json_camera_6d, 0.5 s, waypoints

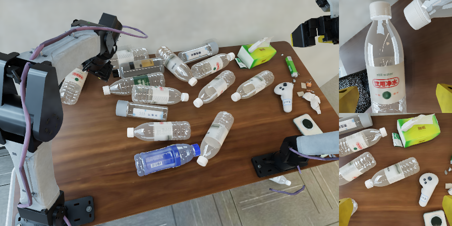R 399 -209 580, -23 -1 97, 96 -16 23, 94. L -280 -152 698, -55 9 83, 79 39 48, 78. Camera 671, 12 -46 -88
{"right": {"position": [0.399, -0.209, 0.580], "rotation": [-0.150, -0.988, -0.045, 0.962, -0.156, 0.225], "gripper": 0.094}, "left": {"position": [-0.280, -0.152, 0.698], "rotation": [0.281, -0.916, 0.287, 0.786, 0.391, 0.478], "gripper": 0.078}}

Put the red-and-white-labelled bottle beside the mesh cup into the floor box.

{"right": {"position": [0.399, -0.209, 0.580], "rotation": [-0.150, -0.988, -0.045, 0.962, -0.156, 0.226], "gripper": 0.094}, "left": {"position": [-0.341, -0.149, 0.747], "rotation": [0.250, -0.928, 0.276, 0.753, 0.365, 0.547], "gripper": 0.078}}
